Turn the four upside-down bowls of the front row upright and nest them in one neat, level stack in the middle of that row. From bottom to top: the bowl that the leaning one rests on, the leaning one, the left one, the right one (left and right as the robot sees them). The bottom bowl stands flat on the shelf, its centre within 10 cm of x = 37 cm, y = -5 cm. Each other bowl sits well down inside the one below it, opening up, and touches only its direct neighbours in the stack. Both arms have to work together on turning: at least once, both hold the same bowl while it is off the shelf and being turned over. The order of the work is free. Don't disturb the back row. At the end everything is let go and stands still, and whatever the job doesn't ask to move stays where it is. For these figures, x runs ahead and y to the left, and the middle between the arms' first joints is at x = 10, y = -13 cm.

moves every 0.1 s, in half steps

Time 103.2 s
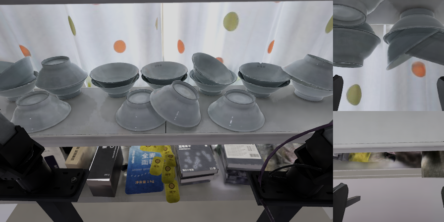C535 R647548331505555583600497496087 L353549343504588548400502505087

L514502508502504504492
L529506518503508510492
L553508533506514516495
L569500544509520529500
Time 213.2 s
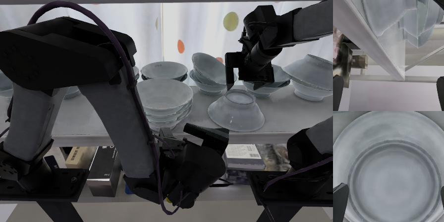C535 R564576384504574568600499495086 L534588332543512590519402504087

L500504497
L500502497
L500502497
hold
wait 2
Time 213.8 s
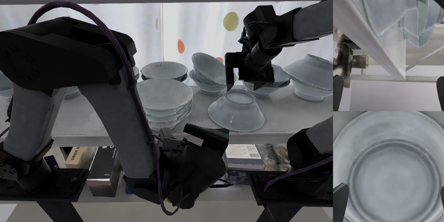C535 R564576383504574567600499495086 L534588332543512590519402504087

hold
hold
hold
hold
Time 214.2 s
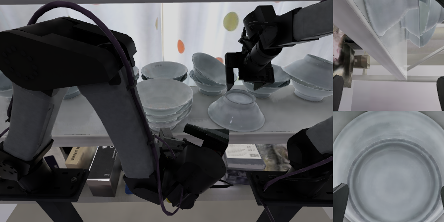C535 R564576383504574567600499495086 L534589332543512590520402504087

R501508513 L503500500
R502518521 L503502500
R503528534 L506502499
R501530543 L507504500500500497500
R497528545506500502500 L510508500
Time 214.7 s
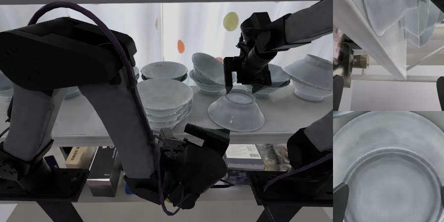C535 R565581387505575566600498494086 L535589332543512590520402504087

R497524542508498503500 L510510500501500496500
R498528533 L512510501
R500528527 L513504502501500491500
R499520512 L516500502499500487500
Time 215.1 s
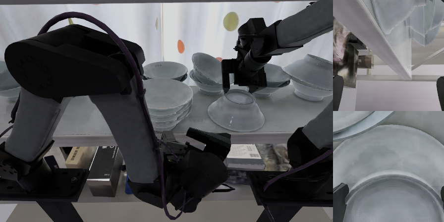C535 R565585392505575566600498494086 L536592331543512590522402502087

R498516496504500501500 L518498503499498487500
R501514481504504501500 L518498503499498484500
R502520467503506500500 L519500504499498484500
R504516454502514501500 L518504506500498486500
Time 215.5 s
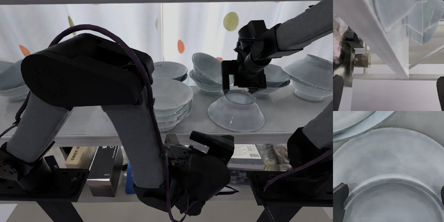C535 R565585391505573568600499494086 L538594331544510589519402502087

R507516441500522500500 L518504506500498486500
R509516433498530499500 L517502507500498486500
R514518426497534498500 L516500509499498484500
R519520422494538498500 L516498509500498483500
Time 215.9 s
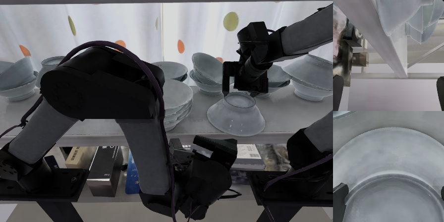C535 R564584385510572569599501485087 L541596330544509589517401501087

R524522421493540495500 L516498512499498484500
R527526421493542495500 L515498513499498484500
R528528419492540494500 L513496512500498486500
R531528426492536494500 L514496515500498486500
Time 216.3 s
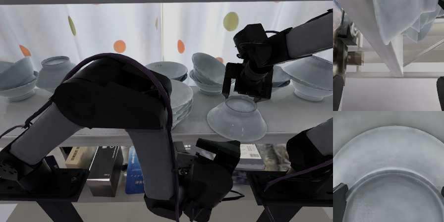C535 R564584378519571568595503470087 L543597330545507589514401501087

R530528433490530493500 L513498519500498486500
R528528447490524493500 L513496524499496487500
R525528454490516490500 L511494525499496487500
R523528460490512490500 L510494524499498487500
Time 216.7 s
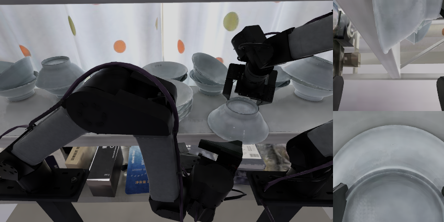C535 R565584375524571566593504463088 L545598331544505590511401500087

R525528461490510490500 L508496523499498487500
R524516466490508490500 L507498522498500489500
R527504470490508490500 L508496520498500489500
R525494476490506490500 L509494519498500489500
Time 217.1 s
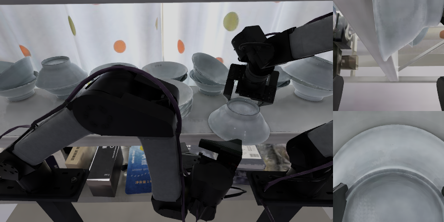C535 R566584374525572565592503461088 L546598332543504590509400500087

R523486482491504491500 L508494516500502490500
R520480490493504493500 L507496515499502492500
R516478494497502493500 L505496513499502492500
R516474499499502494500 L505496513499502492500
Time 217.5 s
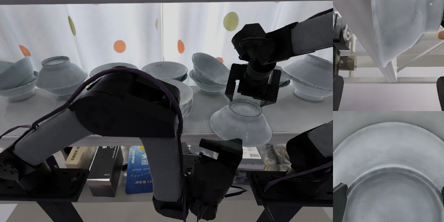C535 R567583372526574562592500460087 L546598333543504590509400500087

R515472503 L505496513499502492500
R514470505 L505496513499502492500
R513470507 L505496511499502494500
R509476504 L505496503
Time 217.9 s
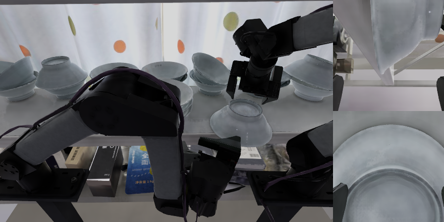C535 R567580373527574561592499460087 L546598335542503591506400500087

R509482501 L504498498
R509486501 L504500498
R508486503
R507484505
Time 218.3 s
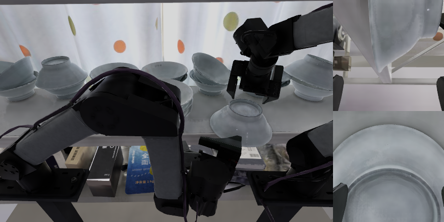C535 R568580372528574561592499460087 L547598335543503590505400500087

R507484505
R505486503
R505490503
R503496502
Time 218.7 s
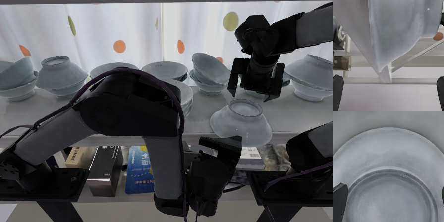C535 R568578373528574562592499460087 L547598335543503590505400500087

hold
hold
hold
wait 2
R495488489
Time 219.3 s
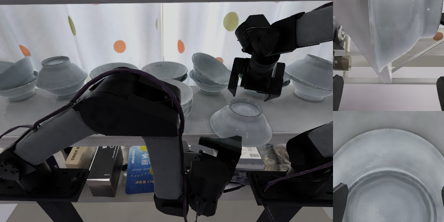C535 R568578373528573562592498460087 L547598335543503590505400500087

R491476479
R492468467504502501500
R492466460509502501500
R507478453516506502500 L506496509500500497500
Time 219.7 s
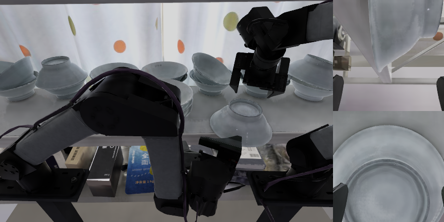C535 R568572370528570565592500460087 L547598335543503590505400500087

R522490452522508503500 L513490519
R541500446530510509500 L518488530
R550502444536510516500 L522490535500500497500
R543498460531508529500 L523494533
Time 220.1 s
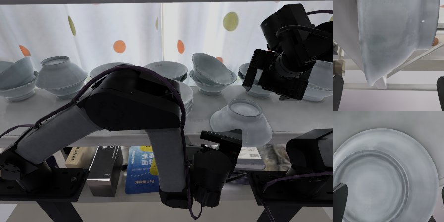C535 R575567361528558577589515457087 L549595340541502591502400501087

R537504475519504538500 L524500532
R513514489503494547500 L522508531501504506500
R485528494494478553500 L521512532501506506500
R461522497493468559500 L521512530501506506500
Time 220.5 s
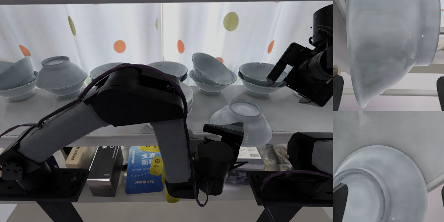C535 R586565358528557577577534446087 L552595346541501591500400501087

R450514494495462563500 L521508525501506506500
R449494493498458565500 L516506512501504506500
R453472493502456566500 L512506501501504506500
R460444498510456566500 L506498495500504507500
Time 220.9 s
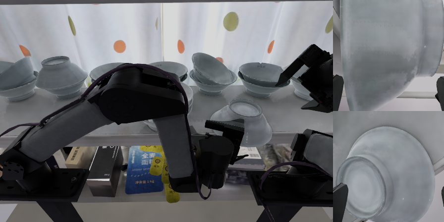C535 R588566355510567574566551445087 L554595349541501591501400501087

R463430500514454566500 L505488493498504506500
R469416505518456567500 L503472495499502504500
R474410509522458565500 L503454495
R466426510522464552500 L503446495
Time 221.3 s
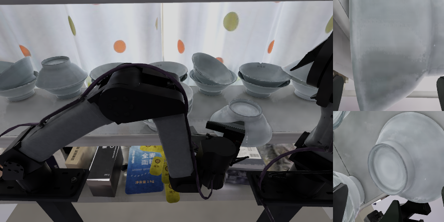C535 R593556356484566574555568451087 L554596349542503591505400501087

R469428510523470551500 L505424496502498494500
R476426510524476552500 L506414499503494492500
R485432511523484551500 L508408506505490493491
R485446511522488545500 L513402512506486492491
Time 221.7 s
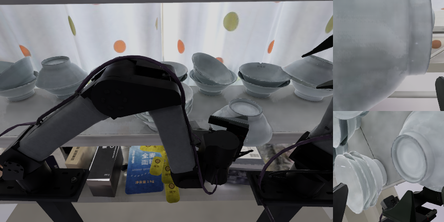C535 R595549357468559574546578458087 L555591350541502591506400499082

R471460506519490536500 L518402520505484489466
R470464508516494529500 L517398527505484486471
R473470507515496523500 L514400532505484486460
R476472510514498522500 L510406537505484486460
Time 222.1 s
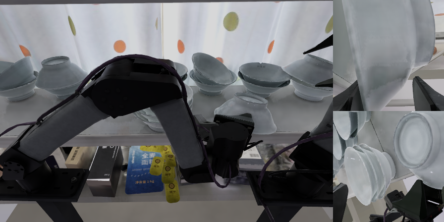C535 R594547356463556574543581460087 L559585353536499593504400497033

R479474509515498520500 L514396542505484486460
R480474510515498520500 L516394546505482489477
R483476510513498519500 L518408554506482499484
R489482509511500515500 L518422557505480503488
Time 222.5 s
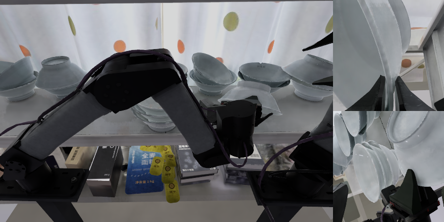C535 R592546357459552575539584463087 L564569360530491595491401493006

R493486507507500510500 L511452540501484508493
R494490505505500506500 L498462503500490517500
R496496502 L489452470499494512500
L487442463500496514500
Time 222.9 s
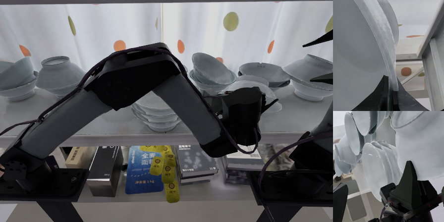C535 R592544358457548577536587466087 L565566364526492596497400492003

L482432460499496519500
L481426457501500526498
L481422457502504531498
L483418456504508535498
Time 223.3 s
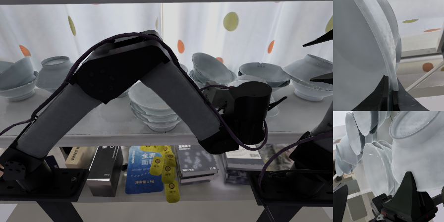C535 R592544358457547577536587466087 L564563360527496596515402492003

L484412454507512539498
L482408453509516539498
L484404450509518539498
L486404448509522539499
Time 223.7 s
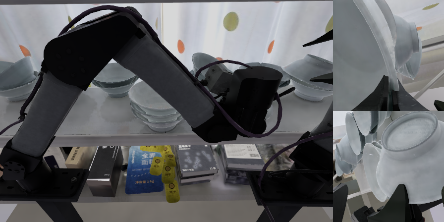C535 R592544358457547577536587466087 L561558355532501595539409487003

L488406447509524539499
L489422457507520525499
L486428461507518522499
L485434462507516522499
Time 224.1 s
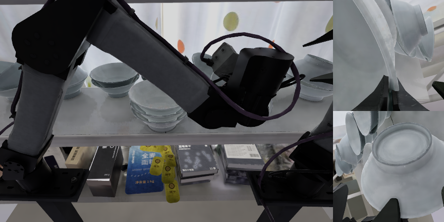C535 R592544358457547577536587466087 L561554352539505592555419481003

L482432463507516522499
L483426466505514511499
L483420468504512505499
L482420470503512502499
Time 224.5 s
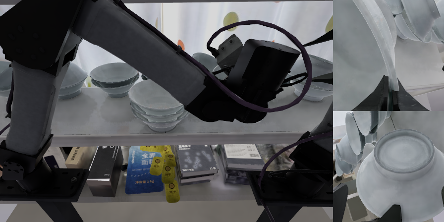C535 R592544358457547577536587466087 L560554349543509590565428476003

L482418470505512503499
L482414470505512503499
L482412470504512501499
L484416474503508495499
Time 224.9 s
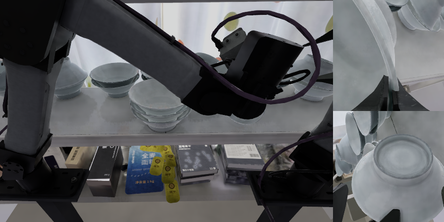C535 R592544358457547577536587466087 L559553347546513588571436471003

L488418479501506488499
L490420480502504484499
L490416483501502481499
L490414483500502480499
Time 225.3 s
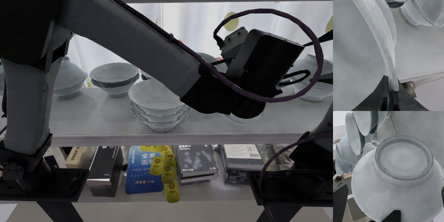C535 R592544358457547577536587466087 L559553347547514587573439470003

L490414483501502478499
L490418486501502478499
L493432493500500483499
L496458499499498487499
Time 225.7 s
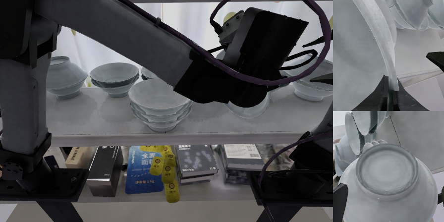C535 R592544358457548577536587466087 L558544344550511586569434469003

L499484504500498493499
L502496504
L502496504
L502498504
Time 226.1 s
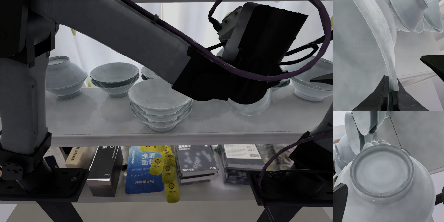C535 R592544358457548577536587466087 L558543344550510586567433469003

hold
L500502503
L500504503
L500504503
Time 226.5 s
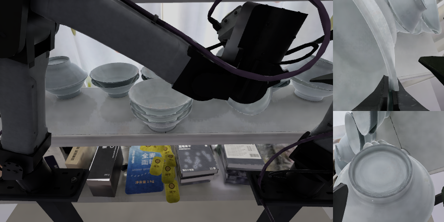C535 R592544358457548577536587466087 L558542344550509586566432469003

L500504503
L500506503
L502504501
L502506501
L502504501
L502504501
L502506501
L502506501
L503506500
L501506498
L500504497500500507499
L496504495502502514499
L490500493506504526499
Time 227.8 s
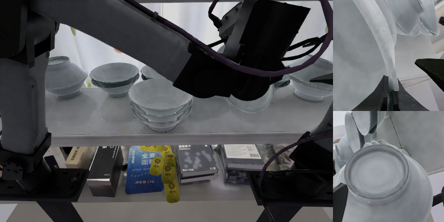C535 R592544358457548577536587466087 L558540344549509587567432469003

L484502488508508537499
L477498484510512549499
L472488477509516556499
L467480474510520559499
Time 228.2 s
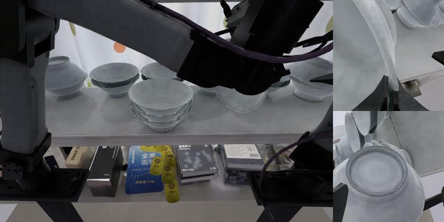C535 R592544358457548577536587466087 L557541344549515586578448465003

L461472472509524560499
L453472473507524559499
L447474477506524561499
L442482478506524561499
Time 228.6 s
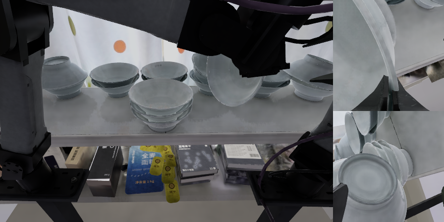C535 R592544358457548577536587466087 L554537342551524583585470456003

L436490479506524563499
L427498482505524565499
L423498484505524565499
L416500487503522564499
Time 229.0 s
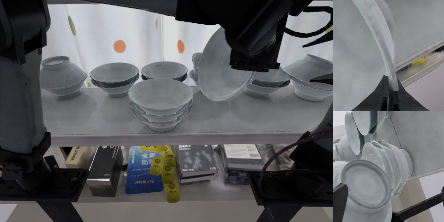C535 R592544358457548577536587466087 L548538341551536578585494448003

L411498490503522564499
L406502494503520564499
L404504497505518565499
L400506500504518567499
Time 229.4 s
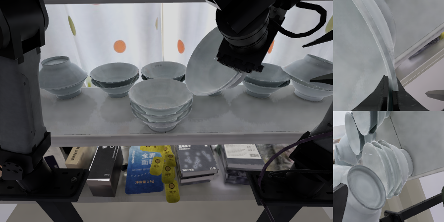C535 R592544358457548577536587466087 L540539339547548574578516440003

L397508500504516567499
L396514502504516567499
L390520505504516570499
L388522509503514571499
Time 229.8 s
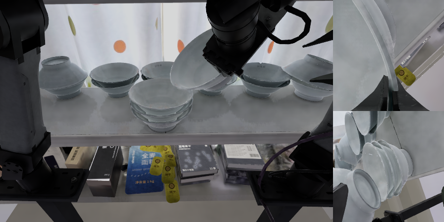C535 R592544358457548577536587466087 L531541339539558571566536434003

L387520513503512571499
L387518520502510570499
L384526525502510573499
L381532533498508575499
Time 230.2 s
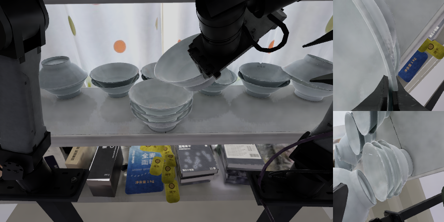C535 R592544358457548577536587466087 L522543340529566569552550431003

L385532533496506571499
L397530530495504563499
L406528529492504556499
L415528526491502550499
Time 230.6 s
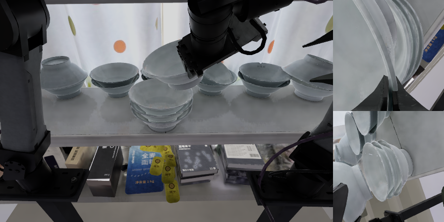C535 R592544358457548577536587466087 L515545345519572567543555429003

L419528523489502546499
L424526520491500543499
L428526515493500541499
L430526512491500540499
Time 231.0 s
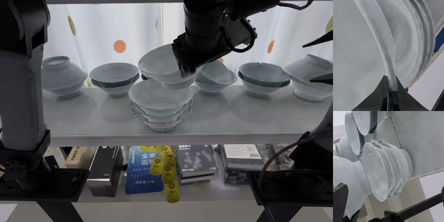C535 R592544358457548577536587466087 L511546349514575564539555427003

L431526510491500540499
L430526512491500540499
L433524508492500539499
L438524505494500535499
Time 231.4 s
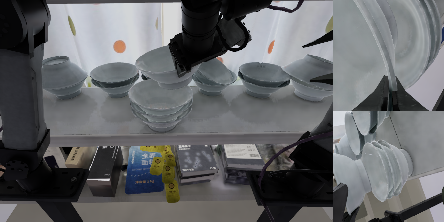C535 R592544358457548577536587466087 L509547350512577562537555425003

L443522501496500534499
L444522499496500534499
L444522499496498534499
L444520499497498532499
